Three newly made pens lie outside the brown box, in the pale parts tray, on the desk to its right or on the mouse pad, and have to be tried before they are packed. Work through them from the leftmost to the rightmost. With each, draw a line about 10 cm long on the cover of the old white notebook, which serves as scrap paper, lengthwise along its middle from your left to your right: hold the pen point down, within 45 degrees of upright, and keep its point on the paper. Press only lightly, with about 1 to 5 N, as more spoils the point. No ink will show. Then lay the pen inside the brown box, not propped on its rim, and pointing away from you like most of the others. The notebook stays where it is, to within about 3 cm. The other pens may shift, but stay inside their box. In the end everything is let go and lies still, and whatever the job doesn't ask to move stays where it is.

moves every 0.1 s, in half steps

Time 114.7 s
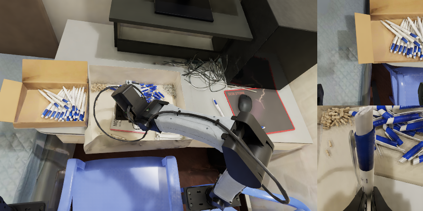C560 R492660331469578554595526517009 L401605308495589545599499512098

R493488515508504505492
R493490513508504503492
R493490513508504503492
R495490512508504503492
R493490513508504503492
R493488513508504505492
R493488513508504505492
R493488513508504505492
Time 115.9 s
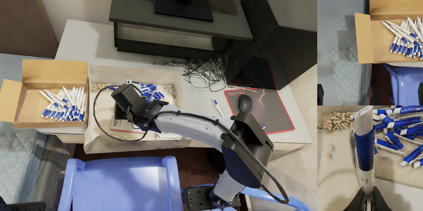C560 R491660332469577556595526517009 L401605308495589545599499512098

R497494506
R497494506
R499494506
R499494506
R499494506
R499494506
R497494506
R499494506
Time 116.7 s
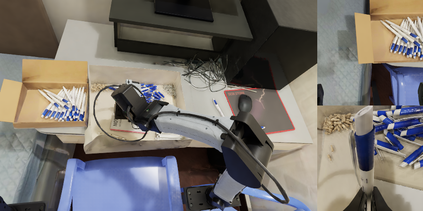C560 R491659332468576556595527517009 L401605308495589545599499512098

R498494504
R498496504
R498496502
R498500502
R498504502
R498508502
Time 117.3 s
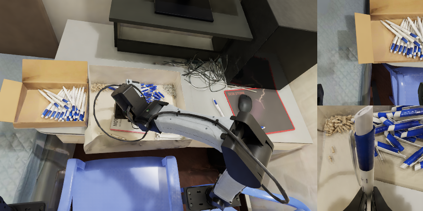C560 R491659332468576557595527517009 L401605308495589545599499512098

R500512502
R498514502
R498514502
R498512502
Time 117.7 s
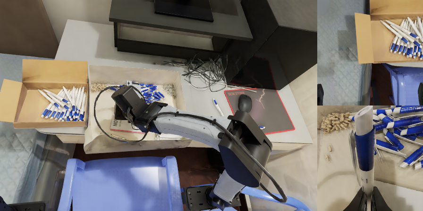C560 R491661332468576557595527517009 L401605308495589545599499512098

R498512502
R498510502
R498510502
R498510502
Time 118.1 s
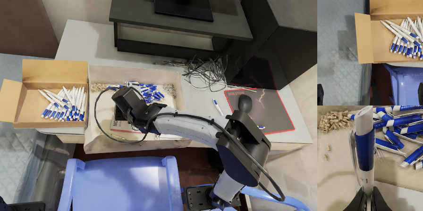C560 R491663332468576557595527517009 L401605308495589545599499512098

R498512502
R500500500
R500500500
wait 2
R504502500
R506508499
R512514497
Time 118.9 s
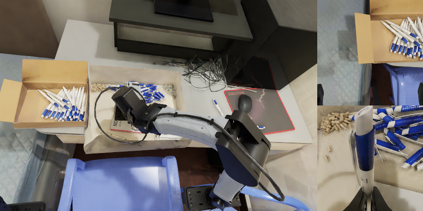C560 R491663333467575558594528517009 L401605308495589545599499512098

R519520492
R527522490
R535520487
R541520486496500494492
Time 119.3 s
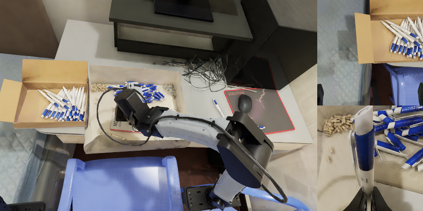C560 R491662332465572560593531518009 L401605308495589545599499512098

R545520482493500493492
R549520482493498491492
R551520482493498489492
R551518484493498489492
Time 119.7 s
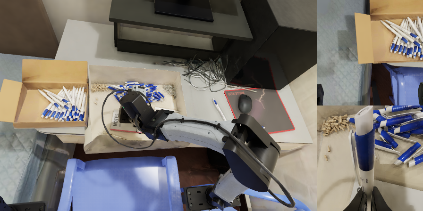C560 R495662331464571561593533517009 L401605308495589545599499512098

R549518482491498489492
R549518484491498489492
R549518486491496489492
R549518486493496489492
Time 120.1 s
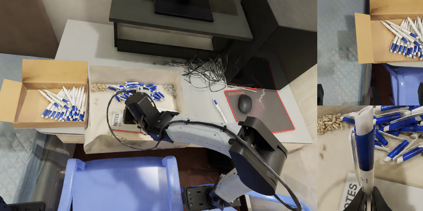C560 R499662330464571560593532517009 L401605308495589545599499512098

R551516486493496489492
R549520486493496489492
R549524488493496489492
R547524488493496489492
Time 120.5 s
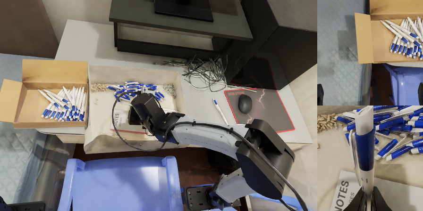C560 R503662330464571560593533517009 L401605308495589545599499512098

R549524488493498489492
R551522488493498487492
R553520487491498487492
R553520487491498487492
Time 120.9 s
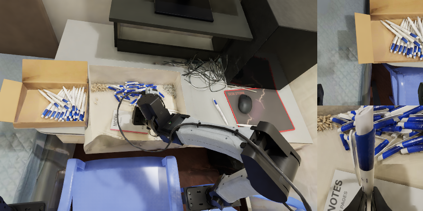C560 R507662330464571561593533517009 L401605308495589545599499512098

R551520486491498487492
R551522484493496489492
R549522484493496489492
R549524484491496489492
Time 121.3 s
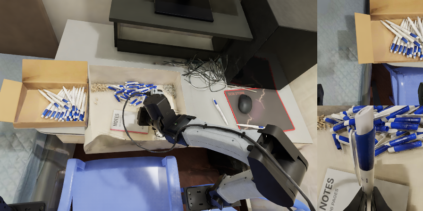C560 R511662330464571561593532517009 L401605308495589545599499512098

R547524484491496489492
R541524484491496489492
R541524482491498489492
R541522484491498489492
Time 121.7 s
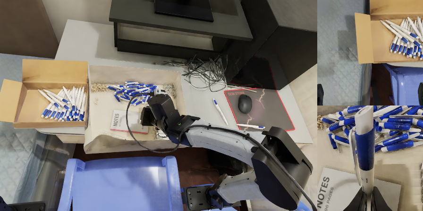C560 R514662330464571560593533517009 L401605308495589545599499512098

R541522482491498487492
R541522482491498487492
R539520483493498489492
R535520485493498489492
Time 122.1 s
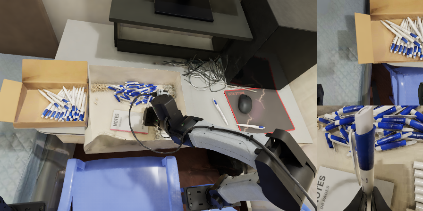C560 R516662330464571560593532517009 L401605308495589545599499512098

R531520485491498489492
R525518486491498489492
R525518486491498489492
R525518486491498489492
R523516486493498489492
R523516488493498491492
R523516488493498491492
R500500500500500500492
hold
hold
R504500502
R504500502
R504500502
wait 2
R502490502502500502492 L504502502500500498460
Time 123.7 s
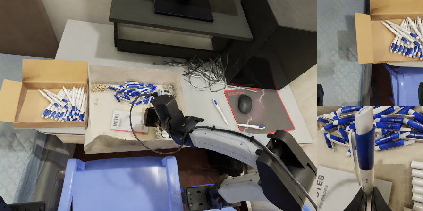C560 R516662330464571560593532517009 L401605308495589545599499512089

R498480500506498501492 L510502503498502496460
R492462501516488499492 L523506508497504492462
R484444503526480494492 L537508515495506488482
R474436504535466483492 L558510521492508483491
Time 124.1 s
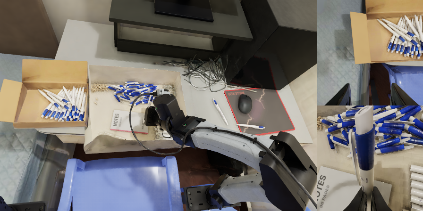C560 R516660330463569562593529523009 L404606309498590543600498509042

R464436503542454474492 L570510524490508477500
R454440506547446466492 L587512529489510469500
R449434512551442464492 L599512532487510465500
R445426517555440461492 L609514535485512461500
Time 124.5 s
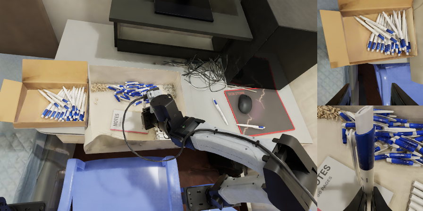C560 R512656328460566564587506549009 L416609315512592536599486502042

R443426517557438461492 L618514536482512459500
R445432515557438459492 L617514534482512459500
R445438513555438459492 L619514534482512457500
R445442511555438457492 L619512534482512457500
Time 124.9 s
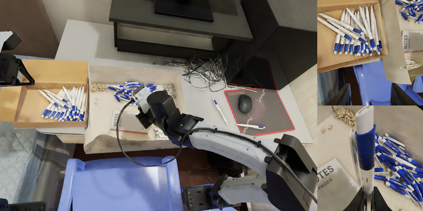C560 R507651330455560566567475570009 L434614321531592525595469497042

R443442509555436457492 L621510536482512457500
R442442507555436457492 L622508538482512457500
R440444505553434459492 L622506538482512457500
R440446503553434459492 L616504536484510459500
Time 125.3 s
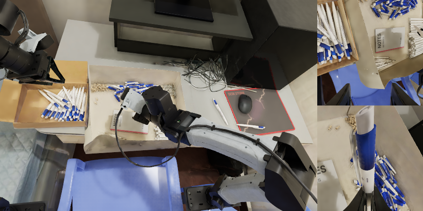C560 R502646331450557566536445575009 L451618327548587513588453495042

R440450499551434458492 L609504533485510461500
R440452497551434458492 L601502530487510463500
R441454495549436458492 L595500528487510465500
R447458494545440460492 L584498525489508467500
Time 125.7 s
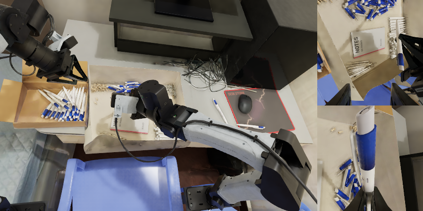C560 R497641333444554563501425566009 L465621332560580504580440494042

R453462492541442462492 L578498521489508471500
R457468492537448469492 L569498514490508475500
R461472489532454471492 L563498513492508477500
R465476489526460478492 L553500508492506481500
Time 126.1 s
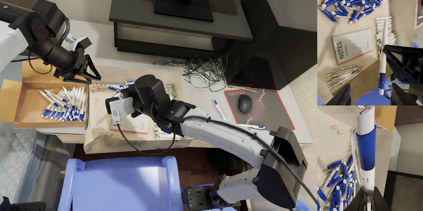C560 R493638333441554560474417550009 L474623335567574498574433495042

R467474491523466482492 L545500504493506485500
R471476490517472489492 L534498503495504486500
R473480492511478493492 L526496502495504488500
R477482492508484497492 L520494500495504490500
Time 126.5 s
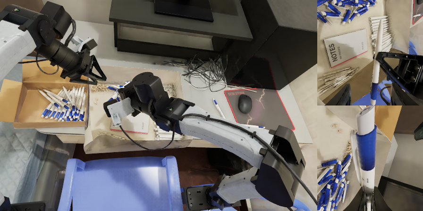C560 R492637333440555558463417541009 L477624336569572496572431495042

R479482492504486502492 L516494499495502492500
R479482492502488504492 L514496497496502494500
R479480492503490506492 L513494493496502494500
R481480494501492506492 L513494493496502494500
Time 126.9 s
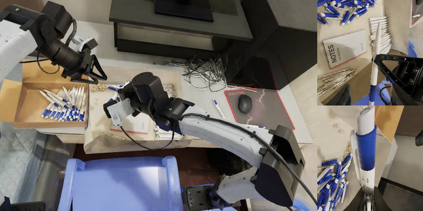C560 R492638333439556557461417539009 L477624336570572496572430495042

R481480494501492506492 L511494493496502494500
R481480494501492506492 L512494495496502494500
R479480494501492506492 L512494495497502494500
R479480494503492506492 L512494495497502494500
R479480494503492506492 L512494495496502494500
R479480494503492506492 L512494495496502494500
R482480496501492506492 L512494495496502494500
R482480496501492508492 L512494495497502494500
R484482495501494506492 L512494495497502494500
R486486495501494506492 L510496495497502494500
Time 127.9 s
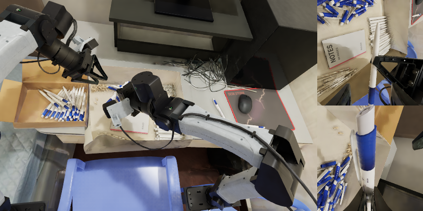C560 R491637333438555556461417539009 L478624336570571496571430495042

R488486497501496506492 L508496495497502494500
R488486497501496506492 L508496495497502494500
R488486497501496506492 L508496495
R488486497503496506492 L508498495
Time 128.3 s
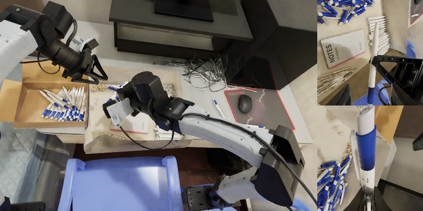C560 R491637333438555556461417539009 L478623336570571496571430495042

R488486497501496506492 L508498495
R488486497502496504492 L506498497
R488486497502496504492 L506498497
R488486499502496504492 L506498496
R490486499502496504492 L508498495
R490486499 L506498497
R490488499 L506498497
R490488499 L506498496
R490488499 L512502501498504496500
R490488499 L519504506498506496500
R490488499 L532514517498512496500
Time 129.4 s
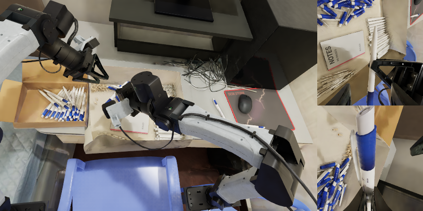C560 R490636333438555556461416538009 L479624337570571496571429494042

R492488499 L542522522496518498500
R494492501 L548530522496520498500
R496494500 L545532514494520499500
R498496500 L540530501492518499500
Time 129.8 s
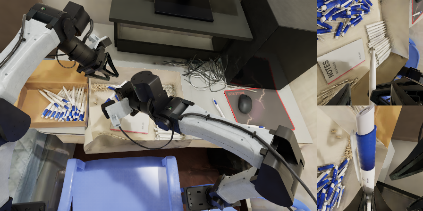C560 R489636332437554555461416537009 L486628344570571491570430488042

R498496502 L538526495494516499500
R498496502 L533526481492512499500
R498496502 L528526472492510499500
R498496502 L524522472494506497500
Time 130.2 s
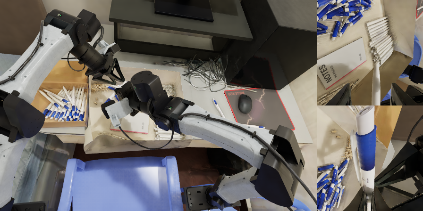C560 R489636332436554555461416537009 L491636342568572484571430489042

R498496502 L522508478502504496500
R498496502 L521478486509502491500
R500492504 L517466492513500493500
R500494502 L512468495511500493500
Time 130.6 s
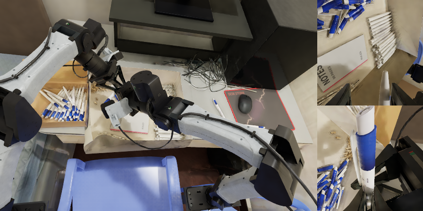C560 R489636332436554555461416537009 L494639340568571482570430488042

R502496502 L510474495508500495500
L506476496506500496500
L503476494
L503476492504500498460
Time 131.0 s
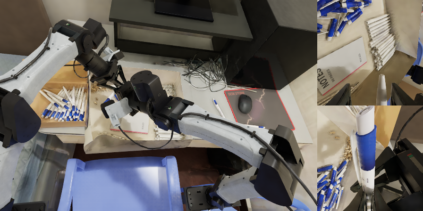C560 R489635332436554555461416537009 L494639341569570483569429487031

L501476490504500498460
L501476492504500498480
R504494504 L494484495504500502493
R504494504 L492484497504500502493
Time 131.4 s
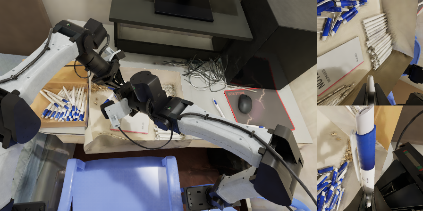C560 R488636332435554554460416537009 L495638340570569483568428487008

R504494502 L492484497504500502493
R504494502500502502516 L492484497
R504494502500502502516 L494484495
R504494502500502502513 L494484495
R504494502 L494484495
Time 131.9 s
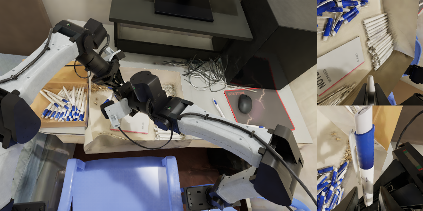C560 R488636332435554554460416537024 L495638340569570483569429487008

R502494500 L494482495
R502494500 L496482494
R510490495500502502510 L496482494
R517484490500504504510 L496482494
R547476484497510506505 L486476497504498500493
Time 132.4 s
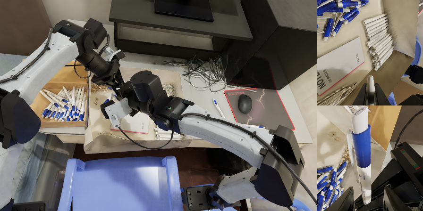C560 R489634332435553554461415537033 L495638340569570484569429487008

R573472480493518507500 L478472498506496499493
R607488485480534504500 L452468500511492507493
R632510499468548501500 L426466506517488515493
R649540507458560498500 L389476514526482526493
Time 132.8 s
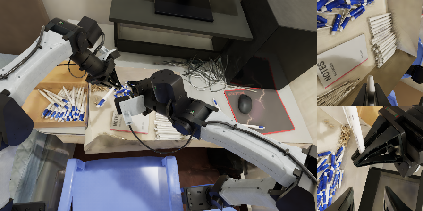C560 R503626331440551562474414545033 L489636339567573487573432488008

R655560509449566494500 L363492518531480537493
R657568505445568493500 L347508519536478547493
R657568503443568495500 L341516524539478553493
R657562501444568497500 L337524524541478557493
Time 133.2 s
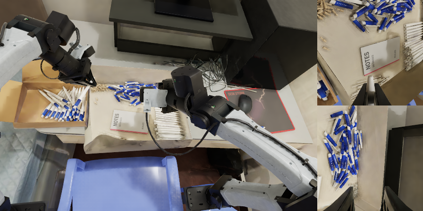C560 R526631335462565566493427568033 L467638340550587504587451491008

R652552499446568499500 L334526526541478561493
R646544498448568500500 L332524528543478563493
R642544496450566500500 L330522531543478563493
R638554492448566500500 L332520532541478563493
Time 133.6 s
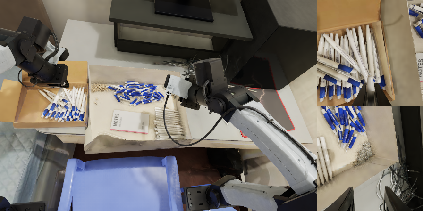C560 R549634339484577561522442579033 L443644340522595522598479496008

R636564488444566499500 L334518532541478563493
R631572485442566501500 L348514533539480559493
R627574483444566503500 L358512530537482555493
R621576480444564503500 L376506533532484547493
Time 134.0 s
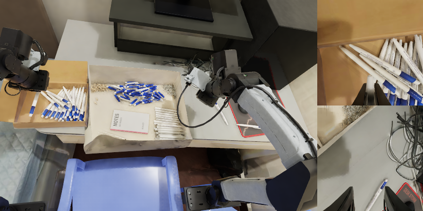C560 R570641342503589545551460576033 L422651341495594535600504504008

R617578478444564505500 L390504529530486544493
R610578476446562505500 L414506525521488536493
R606578475448562504500 L433510520517492529493
R594572474450558506500 L455504518512494521493
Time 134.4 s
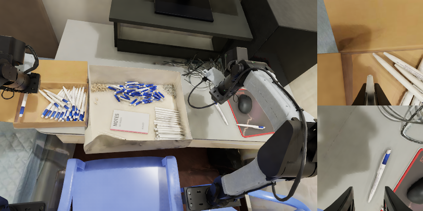C560 R589651345513596524575475561033 L411655343480589541598518509008

R586566473454554506500 L467508513507496513493
R572560468456548506500 L477504510505496510493
R559556465458542506500 L480506506503498508493
R541552462462532505500 L482508504501498508493
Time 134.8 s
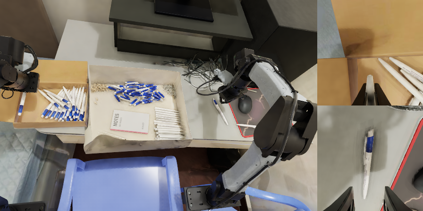C560 R601658347514599507588485544033 L410655344478588543597520510008

R531550459464526505500 L482510502501498506493
R516542456468516503500 L482510502501498506493
R507534459472510502500 L484510501501496506493
R501524460476506502500 L484510499499496506493
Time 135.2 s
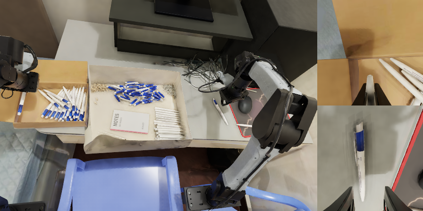C560 R605663346513599499592488538033 L409654345477587543597520510008

R499518462478504504500 L486510499499496506493
R499514464480504504500 L486510499499498506493
R499516464480504504500 L486510499499498506493
R497516462480504504500 L486510499499498506493
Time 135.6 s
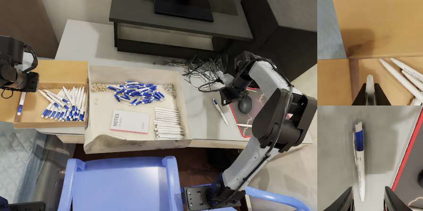C560 R605663346513599499592488537033 L409654345477587543597521510008

R497518462480502504500 L486510499499498506493
R497518462480502504500 L486510499499498506493
R497518462480502504500 L488510499
R497518462480502504500 L490510501
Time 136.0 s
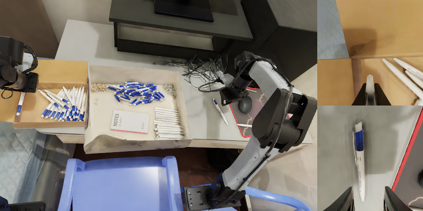C560 R605663346513599499592488537033 L408655344475587543597523510008

R497518462480502504500 L494506501
R497518462480502504500
R497516466480502504500
R498512472486502501500
